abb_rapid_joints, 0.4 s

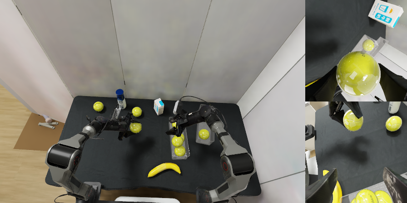R joints 11 96 -72 47 67 -77, 315 -95 214, 0 71 -71, 94 -24 -24, 74. L joints -12 97 -50 -73 42 -8, 332 92 155, 27 -72 -64, 67 -34 66, 64. Camera -91 0 1060, 55 0 -83, 4 -100 2
T_ROB_R: MoveAbsJ [11.1,96.5,-72.0,47.0,66.7,-76.7], vmax, fine, tool0;
T_ROB_R: g_MoveTo 73.6;
T_ROB_L: MoveAbsJ [-12.0,96.6,-50.5,-72.7,42.4,-7.5], vmax, fine, tool0;
T_ROB_L: g_MoveTo 63.9;

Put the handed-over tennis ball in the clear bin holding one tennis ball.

T_ROB_R: MoveAbsJ [14.5,99.2,-68.1,62.2,64.4,-80.4], vmax, fine, tool0;
T_ROB_R: g_MoveTo 73.3;
T_ROB_L: MoveAbsJ [-16.6,91.5,-46.0,-83.7,42.2,4.2], vmax, fine, tool0;
T_ROB_L: g_MoveTo 49.0;
